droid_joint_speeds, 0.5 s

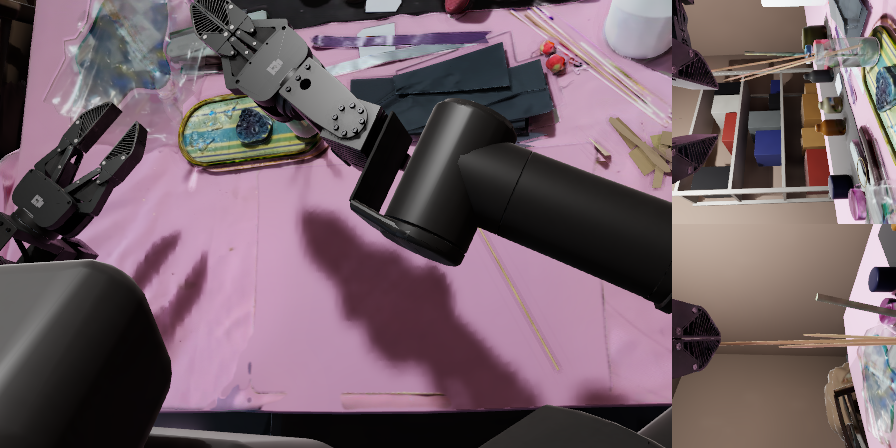R joints -36 -39 64 -118 135 -10 18, 462 113 319, 64 76 -10, -77 64 -3, 2. L joints 6 81 -53 -106 -136 48 -10, 384 254 229, 83 -55 -11, 56 83 4, 43. Camera 113 -213 894, 21 27 -94, 6 -96 -26

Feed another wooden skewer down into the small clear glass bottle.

[0.10, 0.03, 0.08, 0.22, 0.14, 0.23, -0.08, 1.00, 0.00, 0.00, 0.00, 0.00, 0.00, 0.00, 0.00, 0.60]
